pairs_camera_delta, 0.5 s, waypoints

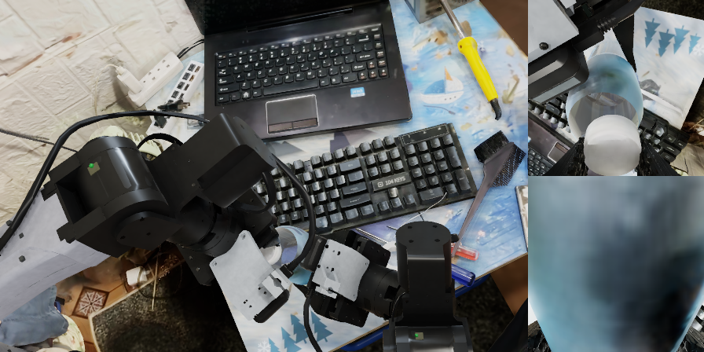R 63 116 764, -70 -20 69, 38 -92 12, 63. L -3 81 660, 46 30 83, -72 68 15, 31. Camera 1434, -22 -40 -89

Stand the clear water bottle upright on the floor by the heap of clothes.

R: position x=-1 y=-4 z=-3 rotation rx=+0.3 ry=+0.7 rz=+0.6 grip=+30 | L: position x=-3 y=-1 z=-8 rotation rx=-0.6 ry=+0.1 rz=-1.6 grip=-15
